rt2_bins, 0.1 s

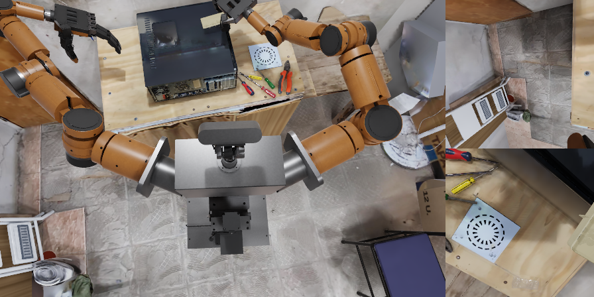R 656 -17 237, 12 5 -99, -99 -4 -13, 31, tips -99 -73 150, -104 -123 146, -72 -129 142, -38 -91 42, -19 -109 35. L 473 591 260, -51 28 -81, 61 -54 -57, 151, tips -94 47 167, -181 206 117, -157 230 115, -36 90 44, -18 109 35. Camera -262 22 1280, 27 0 -96, -4 -100 -1

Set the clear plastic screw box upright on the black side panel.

0 131 141 127 128 128 128 206 128 128 128 128 128 128 128 128 128 128 128 128 128 128 128 128 128 128 128 128 128 0 128 128 128 128 128 128 128 128 128 128 128 128 128 128 128
